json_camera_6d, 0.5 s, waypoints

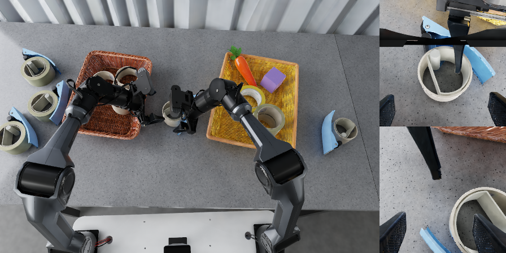R -44 -19 871, -62 38 69, -7 -90 43, 64. L -110 -68 856, 64 10 76, 31 87 -37, 96. Camera 868, 4 -40 -92
{"right": {"position": [-0.044, -0.019, 0.871], "rotation": [-0.785, -0.218, -0.581, -0.070, -0.899, 0.432], "gripper": 0.064}, "left": {"position": [-0.110, -0.068, 0.856], "rotation": [0.703, -0.477, -0.527, 0.314, 0.874, -0.372], "gripper": 0.096}}

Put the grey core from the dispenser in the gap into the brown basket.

{"right": {"position": [0.005, -0.088, 0.881], "rotation": [-0.753, -0.413, -0.513, 0.213, -0.890, 0.404], "gripper": 0.065}, "left": {"position": [-0.101, -0.070, 0.871], "rotation": [0.695, -0.466, -0.548, 0.296, 0.880, -0.372], "gripper": 0.096}}
